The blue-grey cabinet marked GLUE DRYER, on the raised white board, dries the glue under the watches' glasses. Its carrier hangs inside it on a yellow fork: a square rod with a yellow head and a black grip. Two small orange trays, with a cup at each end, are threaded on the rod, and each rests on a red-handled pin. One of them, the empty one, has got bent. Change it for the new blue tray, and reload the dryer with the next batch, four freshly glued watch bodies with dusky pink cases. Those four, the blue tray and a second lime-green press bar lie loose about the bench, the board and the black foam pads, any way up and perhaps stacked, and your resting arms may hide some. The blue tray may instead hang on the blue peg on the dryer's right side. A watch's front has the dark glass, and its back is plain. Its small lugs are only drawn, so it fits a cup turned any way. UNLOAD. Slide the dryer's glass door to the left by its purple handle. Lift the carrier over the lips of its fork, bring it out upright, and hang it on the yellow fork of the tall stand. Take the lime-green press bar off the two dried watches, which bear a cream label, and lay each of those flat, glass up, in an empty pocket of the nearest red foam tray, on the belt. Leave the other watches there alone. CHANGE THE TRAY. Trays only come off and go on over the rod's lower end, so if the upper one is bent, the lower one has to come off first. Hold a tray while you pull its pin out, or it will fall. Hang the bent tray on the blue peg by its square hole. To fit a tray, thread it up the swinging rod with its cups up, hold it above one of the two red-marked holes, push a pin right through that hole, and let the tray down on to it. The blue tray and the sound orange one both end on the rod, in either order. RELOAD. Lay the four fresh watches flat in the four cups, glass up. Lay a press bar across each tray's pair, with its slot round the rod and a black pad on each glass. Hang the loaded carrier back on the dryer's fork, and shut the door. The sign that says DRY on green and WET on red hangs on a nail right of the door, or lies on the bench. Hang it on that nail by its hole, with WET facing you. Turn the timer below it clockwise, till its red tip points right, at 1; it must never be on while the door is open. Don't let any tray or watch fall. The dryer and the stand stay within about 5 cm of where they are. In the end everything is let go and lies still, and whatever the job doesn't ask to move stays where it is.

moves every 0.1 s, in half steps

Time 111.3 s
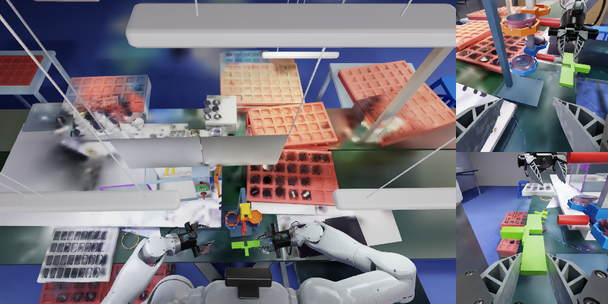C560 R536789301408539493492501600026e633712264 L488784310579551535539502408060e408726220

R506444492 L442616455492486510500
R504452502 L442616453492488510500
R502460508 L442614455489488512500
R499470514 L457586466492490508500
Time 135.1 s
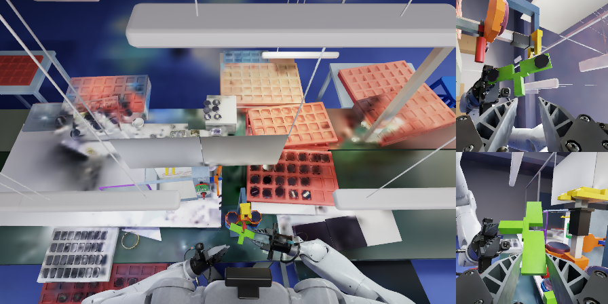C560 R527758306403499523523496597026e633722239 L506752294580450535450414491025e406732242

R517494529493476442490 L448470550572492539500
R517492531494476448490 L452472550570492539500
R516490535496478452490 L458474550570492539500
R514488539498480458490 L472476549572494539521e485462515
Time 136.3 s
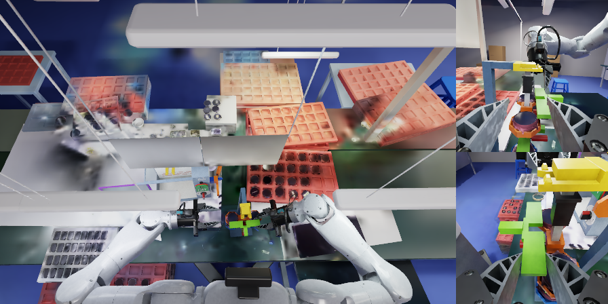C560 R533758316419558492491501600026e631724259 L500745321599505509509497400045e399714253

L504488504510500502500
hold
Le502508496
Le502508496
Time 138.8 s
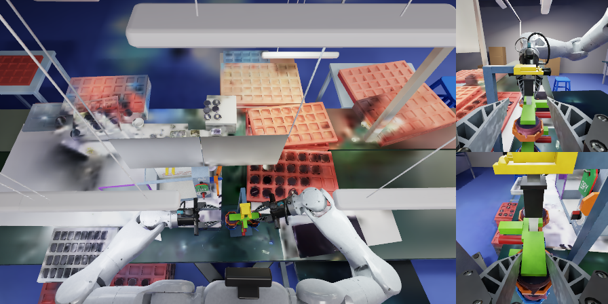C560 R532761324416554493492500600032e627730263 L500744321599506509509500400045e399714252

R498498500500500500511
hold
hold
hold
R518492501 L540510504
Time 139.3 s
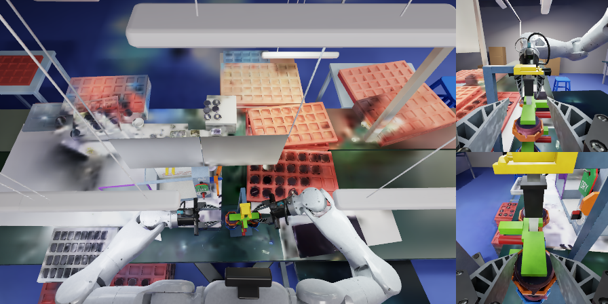C560 R532761324416555493492500600038e627730263 L500744321599506509509500400045e399714252

R540484504 L582518506
R548486506 L576506503
R546488506 L550498504500502494500
R536470500498502498512 L522500505
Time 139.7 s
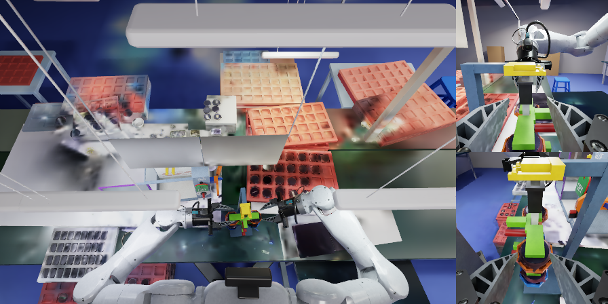C560 R540756324416554492491501600041e630724261 L514747321600505508508500400045e404728255

R530452495500506496512 L506500504
R525434489502508496507e529434477 L498502504
R523428485500508494500e527424473 L500500504
R523444489502506492500 L500500504
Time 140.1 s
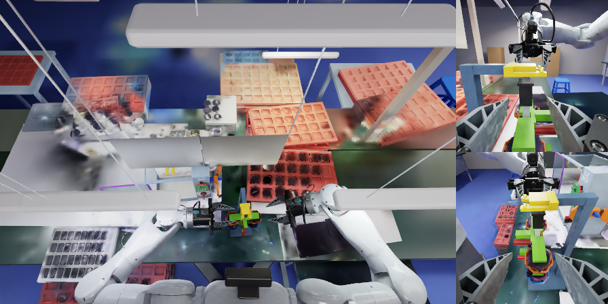C560 R545743322417555496496501600050e634714257 L514747322600505508508500400045e404729255

R516458495502506494500
R510478496
R504494500
hold
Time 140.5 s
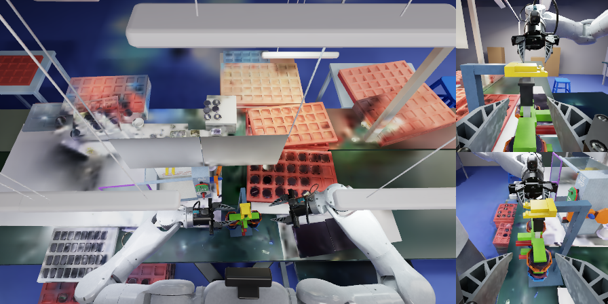C560 R546739322418557498498500600050e636710255 L514747322600505508508500400045e405729256

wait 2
L520504505500502500500
L542506510502504500500
L546500508
L540496506
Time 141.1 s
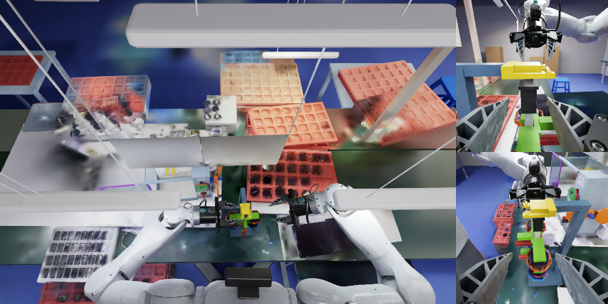C560 R546739322418557499498500600050e636710255 L521749323600505507507501400045e408735259

L532498501
L526498499
L516498499
L510498498
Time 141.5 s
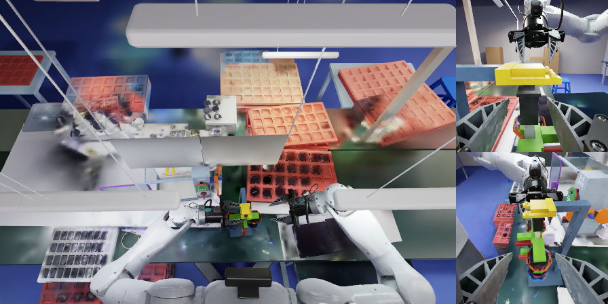C560 R546739322418557499498500600050e636710255 L526749324600505507507500400045e411738261

L506498500500502500460
L504498498500502500460
L500498498500500500470
L500500500500500500481
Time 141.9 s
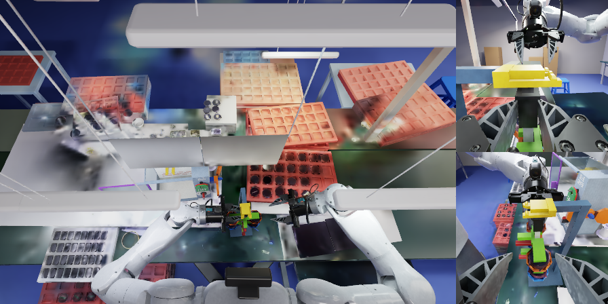C560 R546739322418557499498500600050e636710255 L526748324600505506506500400020e411738261

L500500500500500500481
L500500500500500500481
L500492500
L500482500
L500484500
L500486502
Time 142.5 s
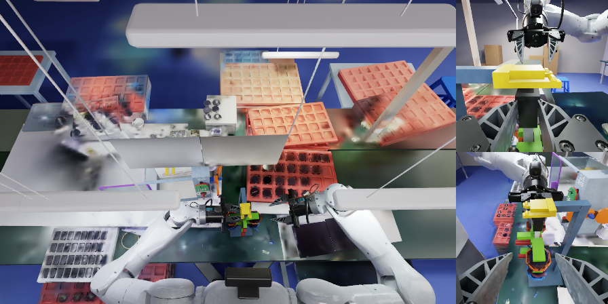C560 R546739322418557499498500600050e636710255 L526748324600507506506499400020e411738261

L503486488
L503486476
L504488466
L504490462
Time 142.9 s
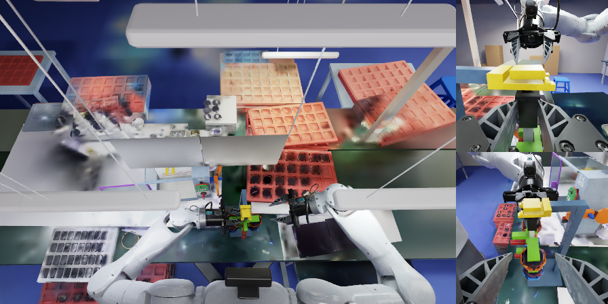C560 R546739322418557499498500600050e636710255 L526748321600506507507500400020e409736259

L506490464
L506490466
L503490472
L503490474
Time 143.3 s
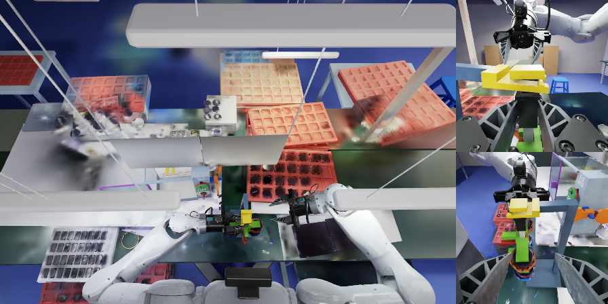C560 R546739322418557499498500600050e636710255 L527747314600506507507500400020e407734256

L503492482
L502492490
L502492494
L502492494
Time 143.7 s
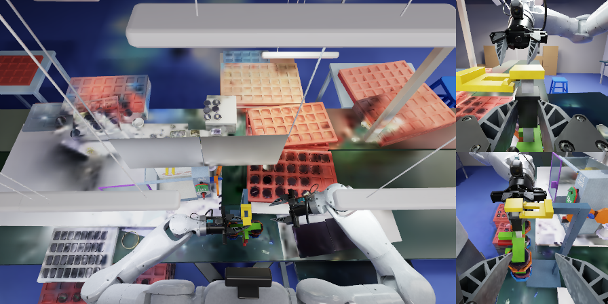C560 R546739322418557499498500600050e636710255 L527747313600506507507500400020e407733255

L502492496
L502492496
L502492498
L500494498
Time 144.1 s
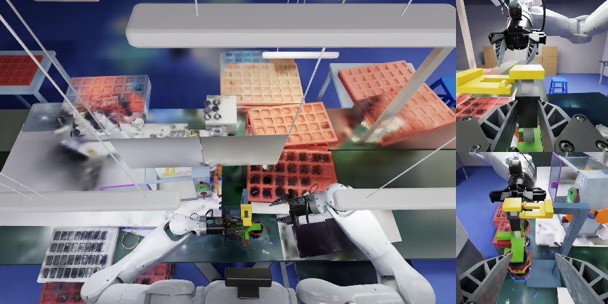C560 R546739322418557499498500600050e636710255 L527747312600506506506500400020e407733255

hold
hold
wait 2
L496498492
L493498484
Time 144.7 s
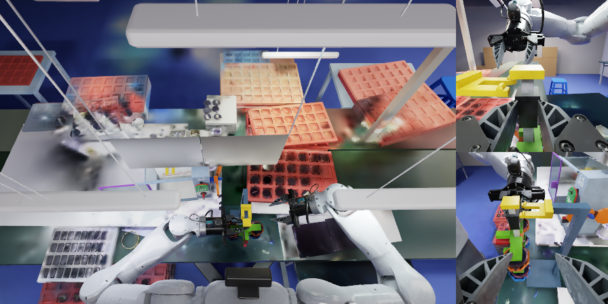C560 R546739322418557499498500600050e636710255 L527746311600505506506500400020e406732255

L491500484
L489500487
L478500493
L470502495
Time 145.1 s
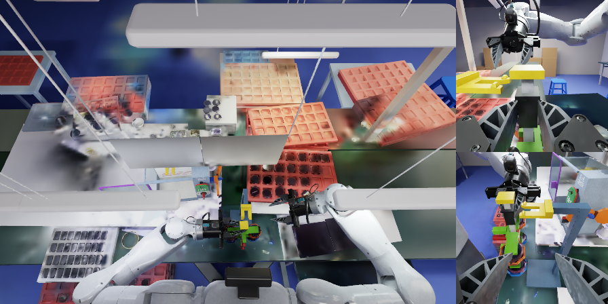C560 R546739322418557499498500600050e636710255 L524746309600505506506500400020e404728253

R458466504500496500500 L458506500500498502490
R413434510500494500500 L450508506
R377424512506488504500 L431512521500496504490
R369438512506488504500 L416514534500494504490
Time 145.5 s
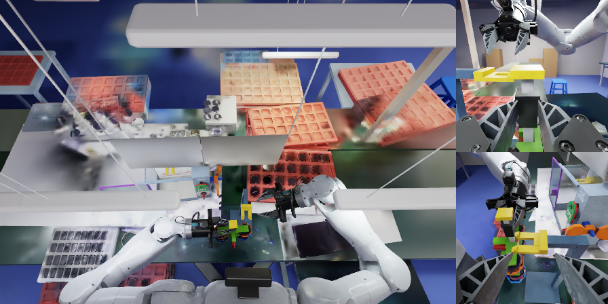C560 R533731324419559497497502600050e630720268 L514745310600504507507500400020e400718251

R363464512504488504500e433522615 L406518544500494504490
R361488514504488504500e427510605 L404520548500496504490
R365508510502488502500 L402518552500494504490
R365518510502488502500 L401514554500494502490
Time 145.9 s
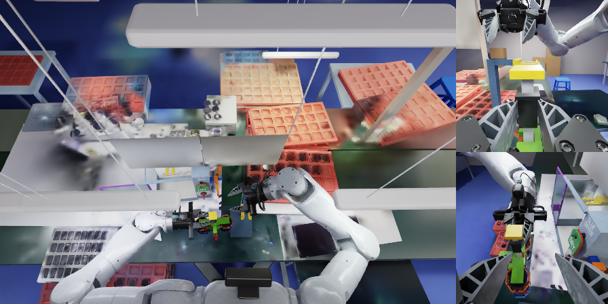C560 R503730329419558493491500600050e613724291 L493748319599505510510500400020e398710251

R366522508500490502500 L402514552500494504490e502510496
R366522506498490502500e407496570 L403512554500492502490
R396516503500490502500e432484551 L422510545500494500490
R430510503502494500500 L440510535
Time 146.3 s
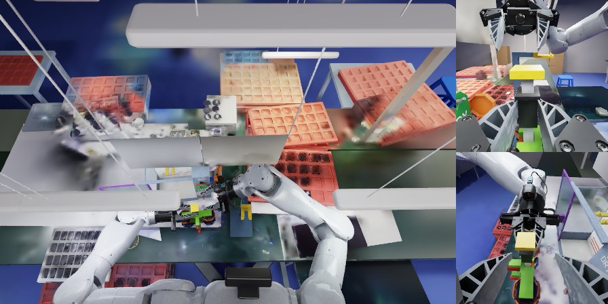C560 R480734331419557488485500599050e597725303 L476750327599506512512500401020e398713251

R466502502 L469500523
R488500497 L487498511
L496498504
L496500504
L496500504
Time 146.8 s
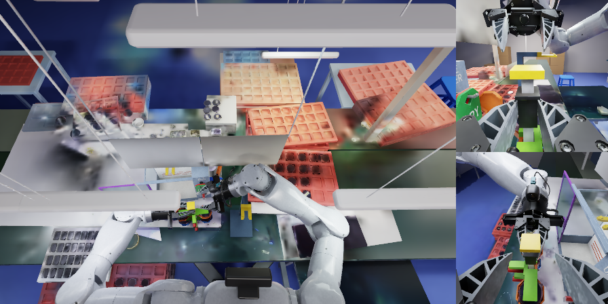C560 R477735331419557488485500599050e594725304 L473750329599506513513501401020e399715251

L498500504
hold
hold
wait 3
R482510493498502500500
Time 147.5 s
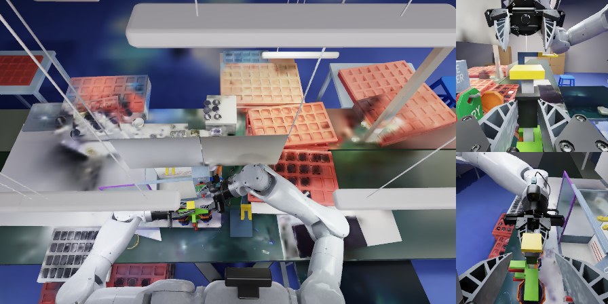C560 R477735331419557488485499599050e593725305 L473750330599506513513501401020e399715251

R463520484498504500500
R459526482
R463524484e482500507
R472520493e488492509
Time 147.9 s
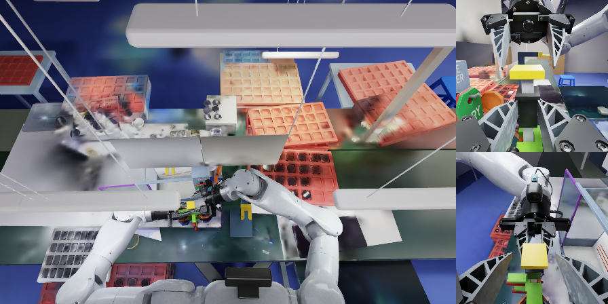C560 R469739329418557489487500599050e589727305 L473750330599506513513501401020e399715251

R480516495
R486510497
R490506498
R496506500500500500460
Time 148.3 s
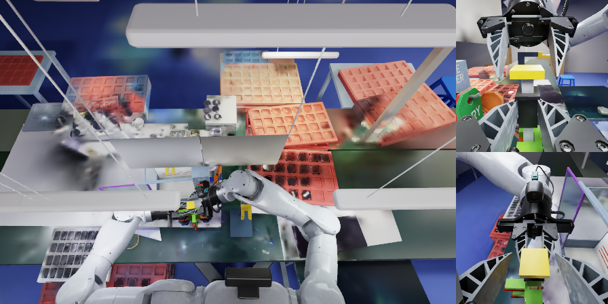C560 R467740328418557489486500599043e588727306 L473750330599506513513501401020e399715251

R498504498500500500460e508484504
R500504498498500500465e508484504
R502502498500500498472
R502502498500500498472
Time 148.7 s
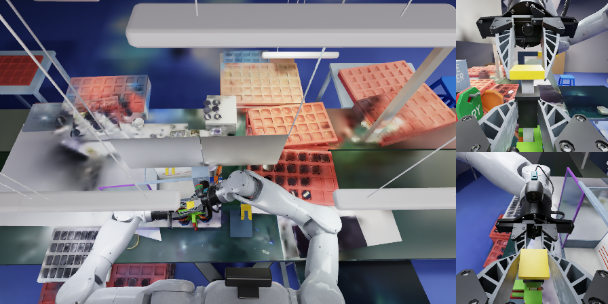C560 R466741328418557489487500599030e588725307 L473751330599506513513500401020e399715251

R502502498498500500472
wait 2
L500500500500498500525
L500500500500498500525
L498504498500500502519
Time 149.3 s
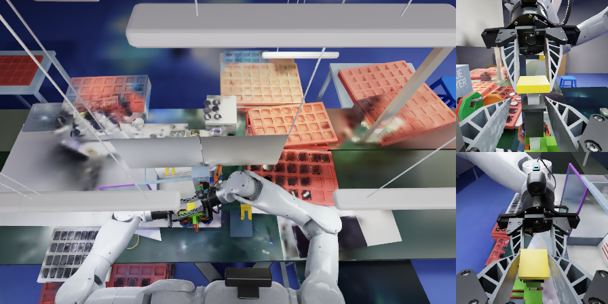C560 R467742327419558488486502599030e589725307 L473749330599505514514502401042e399712251

R498490504 L498510496
R498490504 L498508500500474500500
R498492504 L496506502502448498500
R500496500 L501514486496444500500
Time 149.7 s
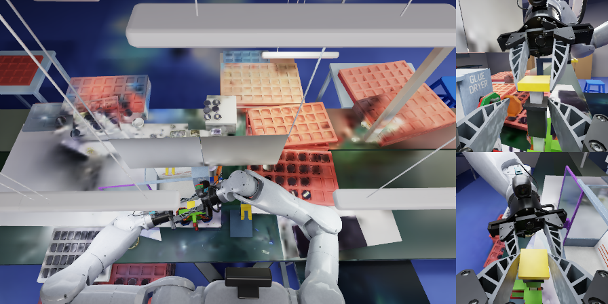C560 R467741329419557489487501599030e589725307 L472748333592501540540505409045e397695253

R500500494 L503522484494446500500
R498500494 L499516484496444498500e508458498
L498504492500442494500
L500494498504438492500
